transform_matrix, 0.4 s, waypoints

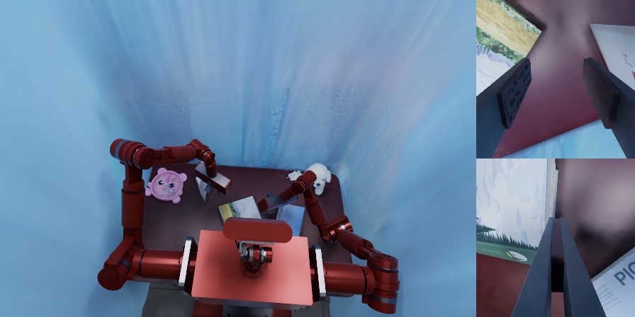R 338 -72 67, 4 34 -94, 44 -85 -29, 0. L 379 165 152, 5 -2 -100, 50 86 1, 43. Camera -140 38 1222, 55 3 -83, 7 -100 1
right matrix: 0.898 0.437 0.045 0.338 0.397 -0.852 0.340 -0.072 0.187 -0.288 -0.939 0.067; gripper: 0.000
left matrix: -0.862 0.505 0.049 0.379 0.505 0.863 -0.018 0.165 -0.051 0.009 -0.999 0.152; gripper: 0.043

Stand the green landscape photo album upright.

left matrix: -0.430 0.901 -0.048 0.250 0.903 0.429 -0.029 0.138 -0.005 -0.056 -0.998 0.067; gripper: 0.042
